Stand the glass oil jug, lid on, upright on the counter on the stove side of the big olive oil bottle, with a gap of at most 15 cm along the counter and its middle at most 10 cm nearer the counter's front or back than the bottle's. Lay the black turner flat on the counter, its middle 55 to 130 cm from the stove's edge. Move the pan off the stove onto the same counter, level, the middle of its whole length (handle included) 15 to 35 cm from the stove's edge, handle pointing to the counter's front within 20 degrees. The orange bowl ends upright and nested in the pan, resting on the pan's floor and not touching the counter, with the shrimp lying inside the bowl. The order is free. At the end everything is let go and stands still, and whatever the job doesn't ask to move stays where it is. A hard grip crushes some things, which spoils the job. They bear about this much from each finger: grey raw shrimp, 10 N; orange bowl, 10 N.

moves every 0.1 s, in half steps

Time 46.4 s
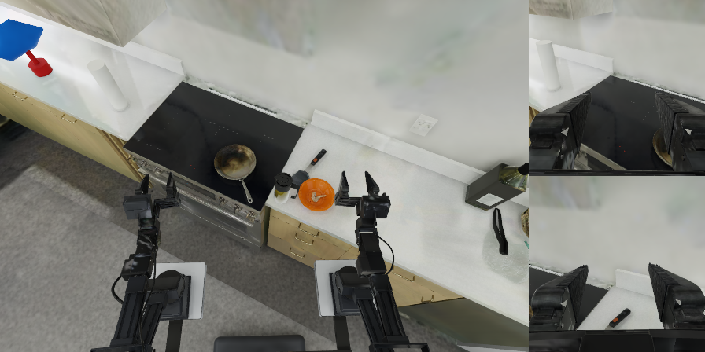C562 R572694355503497600600503497067 L418701356496506600600497504066

R494510501499498504461
R487520500498496512461
R467548502494492523474
R452572505489488535493
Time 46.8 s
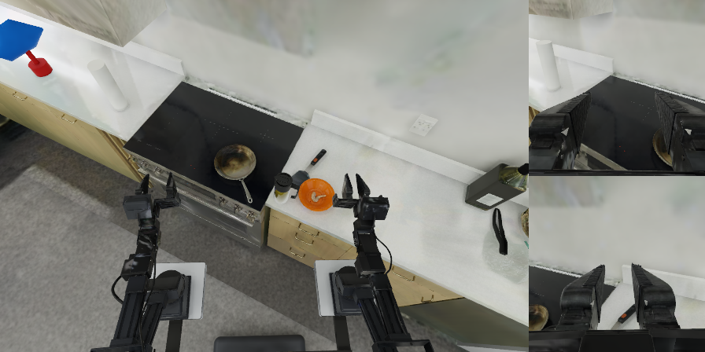C562 R569699355501500600599512499028 L418701356496506600600497504066

R435602504480488543500
R427620505472490544500
R421632502465494536500
R423634502461500525500
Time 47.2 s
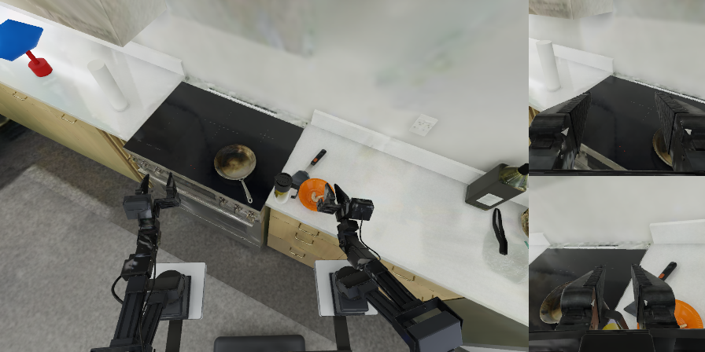C562 R557720356494517598593537500028 L418701356496506600600497504066

R423634502461506510500
R425634501461510497500
R425622503471516482500
R425614506479520472500
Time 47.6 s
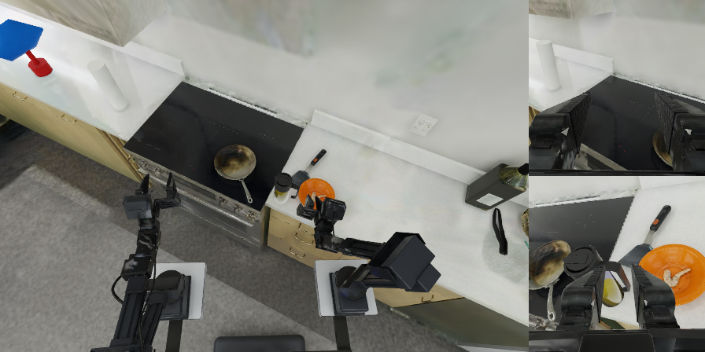C562 R545744356503539592594531484028 L418701356496506600600497504066

R427610507488526467500
R430608507495530465500
R435594504504532470500
R441584503510532475500
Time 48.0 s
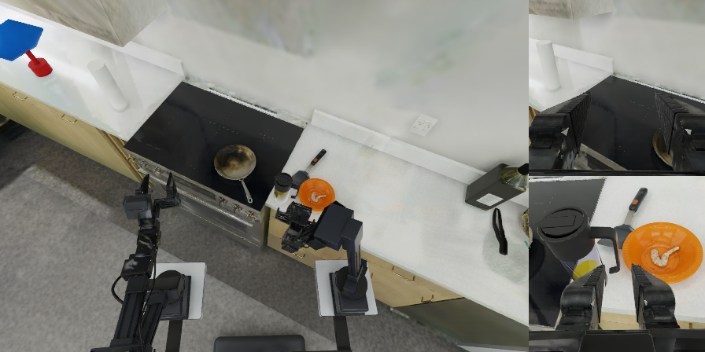C562 R534763357528540587593511465028 L418701356496506600600497504066

R456558500511524483500
R466536501509518492500
R479512501505510497500
R486498501
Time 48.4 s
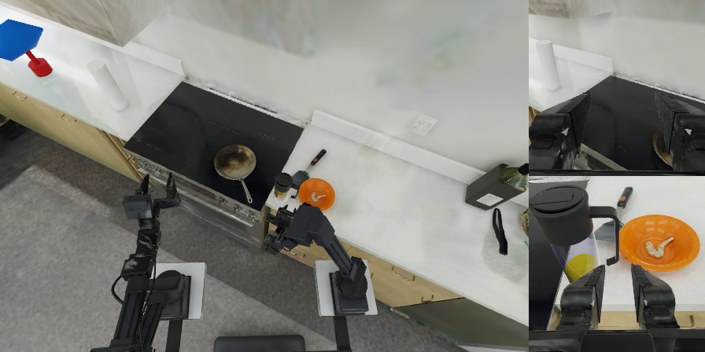C562 R530771357540534585589505455028 L418701356496506600600497504066

R489490501
R489490501
R487488503
R487488503
R489490501
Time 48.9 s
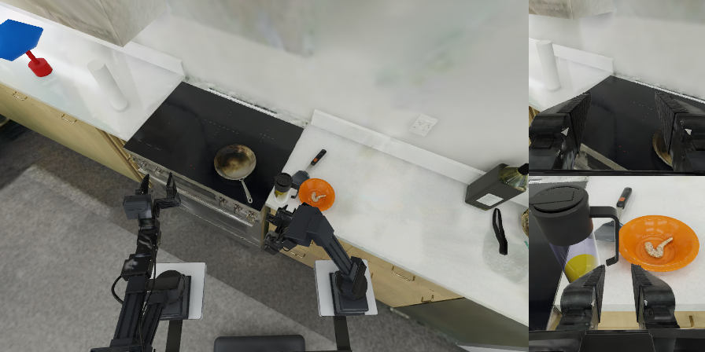C562 R530771357541534585589505455028 L418701356496506600600497504066

R492490501
R493490502
R496494502
hold
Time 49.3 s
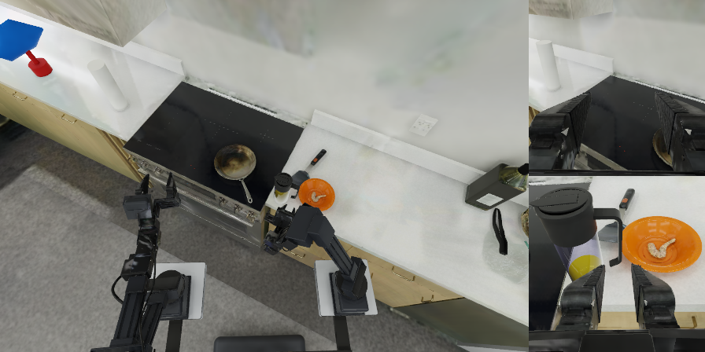C562 R529770357540534585590506456028 L418701356496506600600497504066

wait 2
R506504512502498501500
R511510522
R530528548500496500500
R548544568498494499500
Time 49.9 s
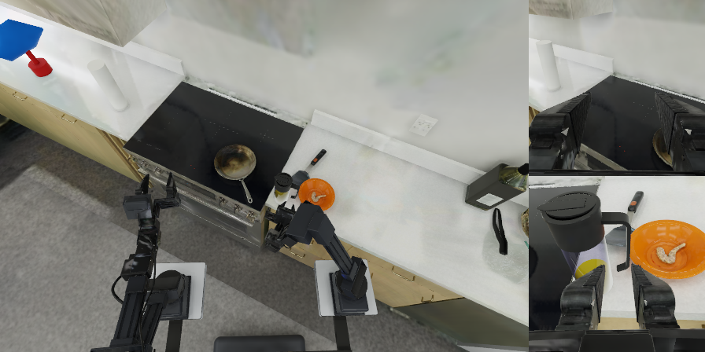C562 R529771362535532588591508460028 L418701356496507600600497504066

R553546571
R548540565497498497500
R536530557
R533526555
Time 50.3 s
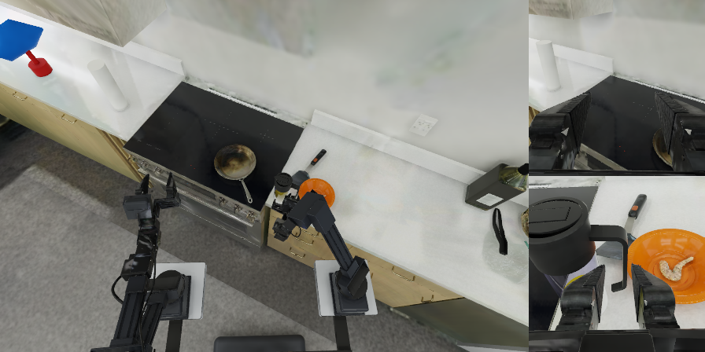C562 R535775372534532588592508462028 L418701356496507600600497504066

R530522545
R527520540
R519518521
R514516509
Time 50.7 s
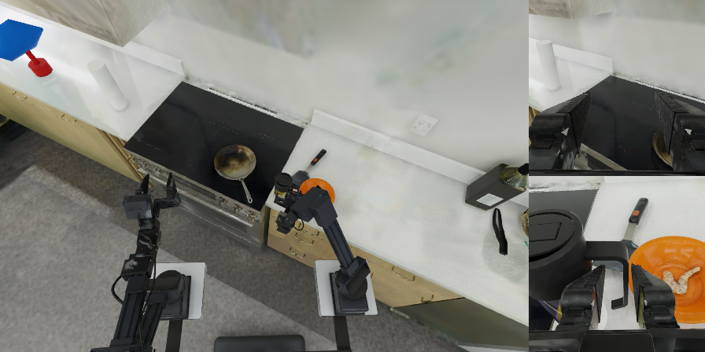C562 R537777379533532589592509462028 L418701356496507600600497504066

R513514500
R513514497
R513514497
R513514497
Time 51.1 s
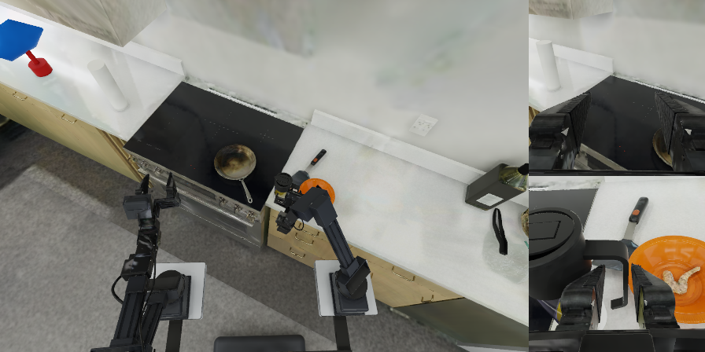C562 R538777380533533588592508462028 L418701356496507600600497504066

R511510499
R508506499
R506504499
hold
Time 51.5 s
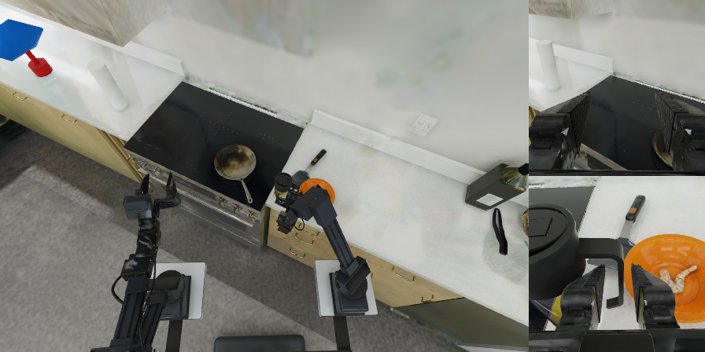C562 R539778379534533588592507461028 L418701356496507600600497504066

hold
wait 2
R500500500500500500472
R500500500500500500473
R500500500500500500485
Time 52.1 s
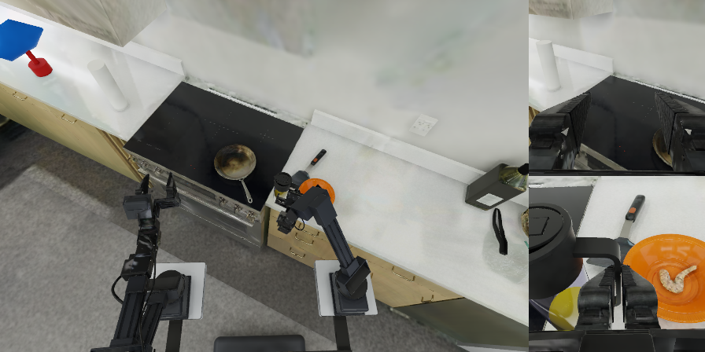C562 R539778380534533588592507461006 L418701356496507600600497504066

hold
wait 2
R498486499
R498470499
R500432500
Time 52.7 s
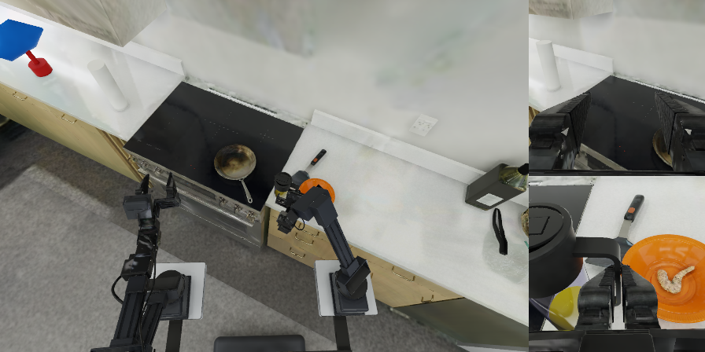C562 R539777379535535587592504461006 L418701356496507600600497504066

R499396502
R513386506505502507496
R531398507506504508496
R576436505506508505496
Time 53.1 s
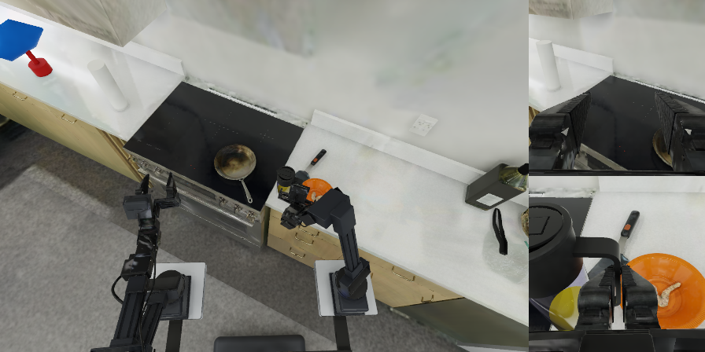C562 R543763379535535587592504461006 L418701356496507600600497504066

R611462506506512505496
R641478504506516505496
R653482506506516505496
R653484506507516504496
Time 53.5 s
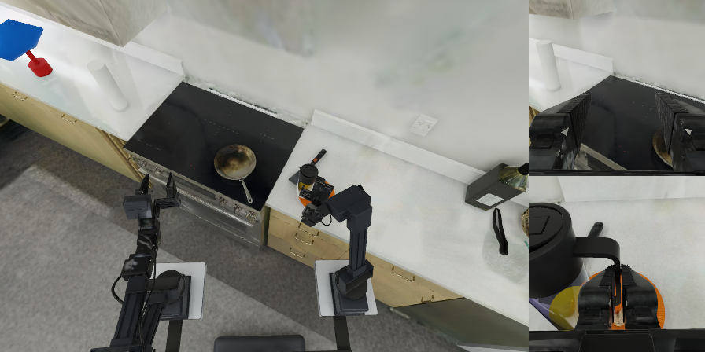C562 R567762379543536583588504453006 L418701356496507600600497504066

R653484506507514504496
R651484504507514504496
R653484506507514504496
R653486506507514504496
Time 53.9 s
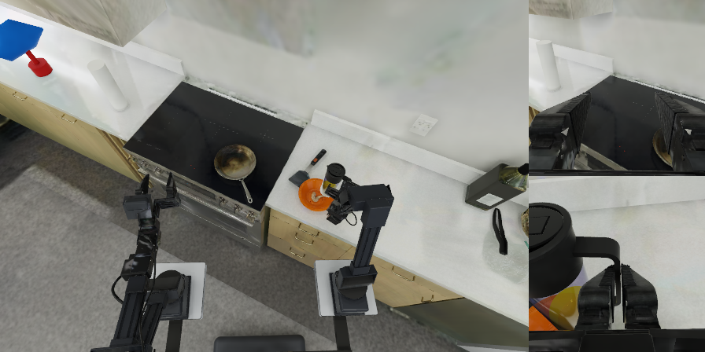C562 R591763379549536579584504446006 L418701356496507600600497504066

R653486506507514504496
R653488506506514502496
R655488510507514501496
R656490511507514501496
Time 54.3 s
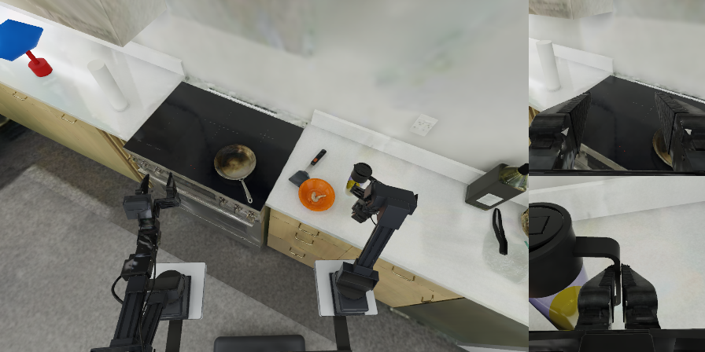C562 R620763378556537574579505438006 L418701356496507600600497504066

R658492512507516501496
R660490512507516501496
R660488512508516499496
R662488511508516499496
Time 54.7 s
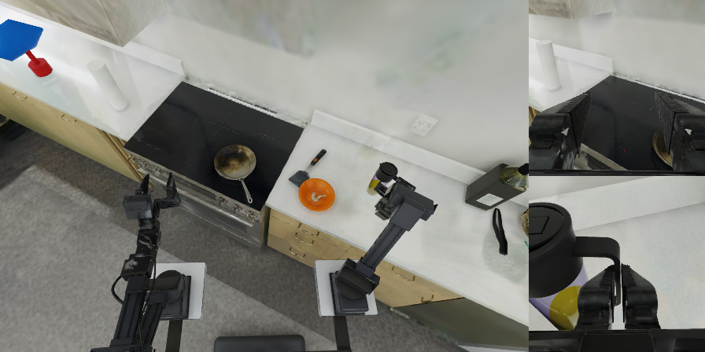C562 R647765378562537569573506432006 L418701356496507600600497504066

R665484510508516499496
R667484510507516498496
R669482508507516498496
R669480508508516496496
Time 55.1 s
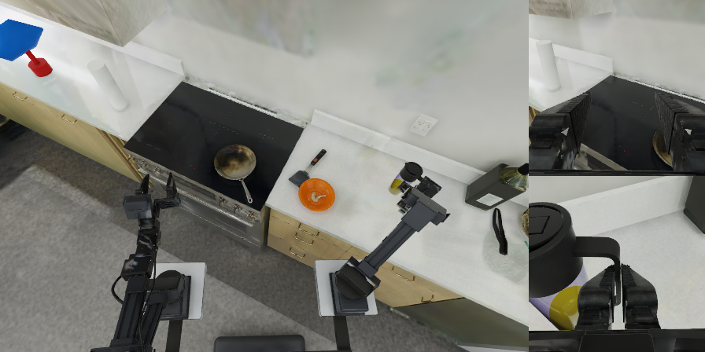C562 R673767379567538564567506426006 L418701356496507600600497504066

R671476508508516496496
R673474507508518496496
R673470507508518496496
R672466504509518495496
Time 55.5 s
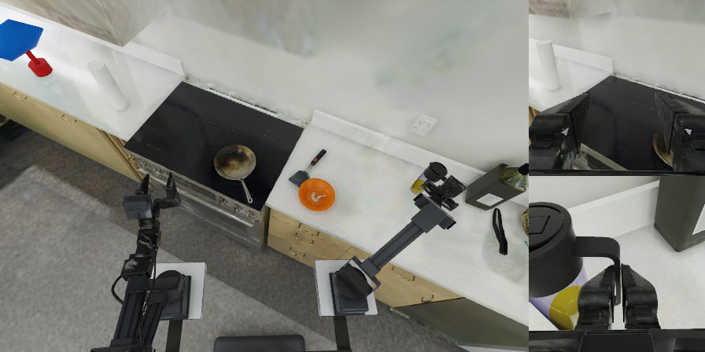C562 R700770379572539557560506420006 L418701356496507600600497504066

R672460504509518495496
R650462503511516493496
R626466504509514492496
R583488506509508492496
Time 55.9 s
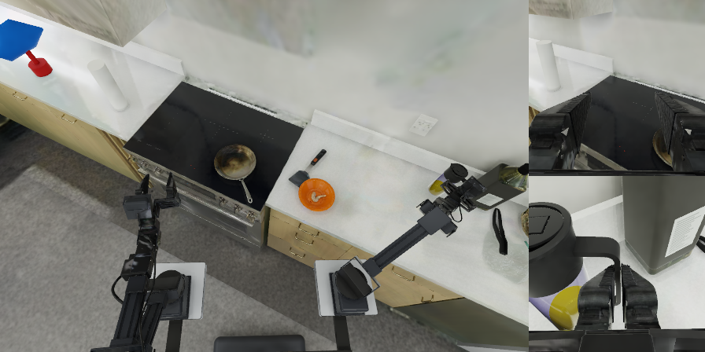C562 R721774379576539552554506416006 L418701356496507600600497504066

R549506509511504493496
R530504511511502493496
R524496509509502492496
R516498505507502495496
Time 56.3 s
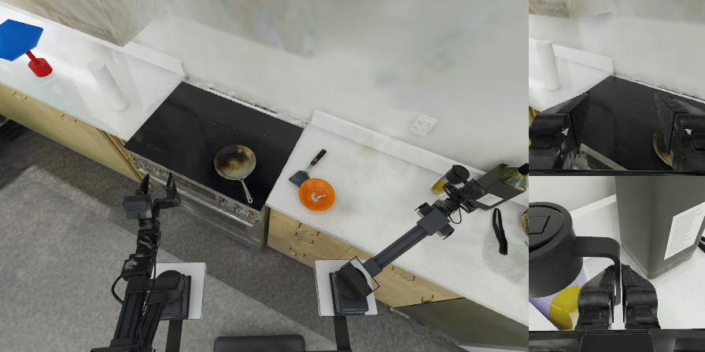C562 R725778380577536552553508416006 L418701356496507600600497504066

R510504503
R507502501
R506502499
R504502498
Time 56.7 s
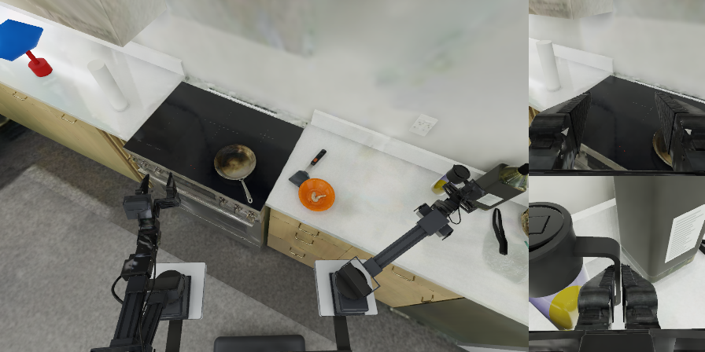C562 R726778380578533553553509416006 L418701356496507600600497504066

R503502497
hold
R503502497
R503502497
R503502497
R503502497499500502521
R503502497499500502521
R504498498500502500516
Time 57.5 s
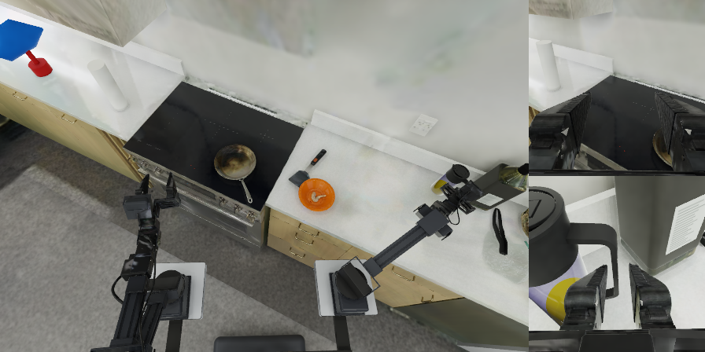C562 R725781380577536552553508416023 L418701356496507600600497504066

R507480501
R509478502
R506480502
R506480502
R494476495
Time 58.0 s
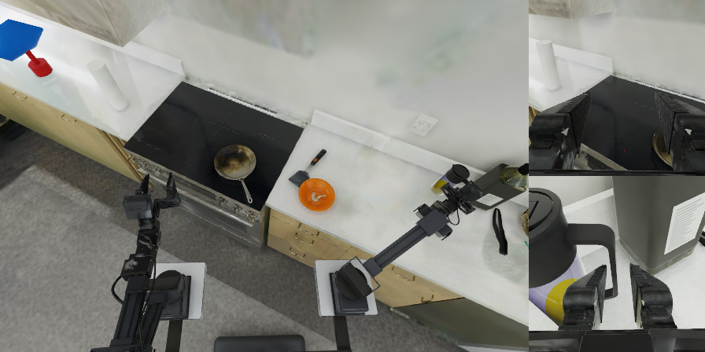C562 R725781379578535552553508415025 L418701356496507600600497504066

R482472488
R448466465
R424458448
R404456447500500500500
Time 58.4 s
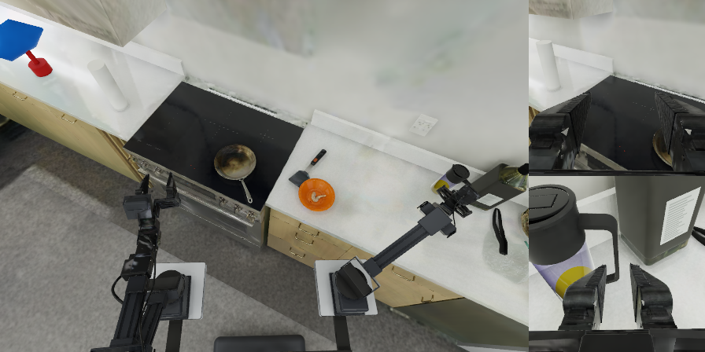C562 R718778375578535552553508415025 L418701356496507600600497504066

R393460451499500504500
R376478487494496521523
R364494521488490534523
R345508557483484543514
